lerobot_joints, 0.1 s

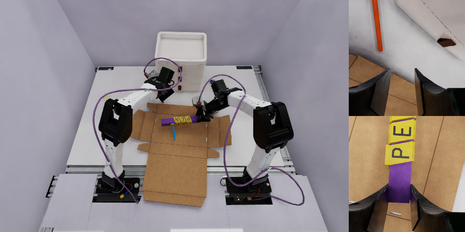R joints 18 107 72 -41 -53 -73, 324 -84 76, -9 80 -59, 99 12 1, 30. L joints -28 120 96 -32 -19 -60, 474 80 87, 63 3 -78, 49 -80 36, 36. Camera -117 27 853, 51 1 -86, 0 -100 -2
{"right_j1.pos": 17.7, "right_j2.pos": 106.8, "right_j3.pos": 72.2, "right_j4.pos": -40.5, "right_j5.pos": -52.7, "right_j6.pos": -73.1, "right_grip.pos": 36, "left_j1.pos": -28.2, "left_j2.pos": 119.8, "left_j3.pos": 96.3, "left_j4.pos": -31.8, "left_j5.pos": -19.2, "left_j6.pos": -60.3, "left_grip.pos": 44}

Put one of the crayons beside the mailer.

{"right_j1.pos": 18.2, "right_j2.pos": 111.2, "right_j3.pos": 68.0, "right_j4.pos": -34.3, "right_j5.pos": -55.1, "right_j6.pos": -73.6, "right_grip.pos": 0, "left_j1.pos": -33.5, "left_j2.pos": 127.7, "left_j3.pos": 97.9, "left_j4.pos": -28.4, "left_j5.pos": -48.9, "left_j6.pos": -52.6, "left_grip.pos": 43}
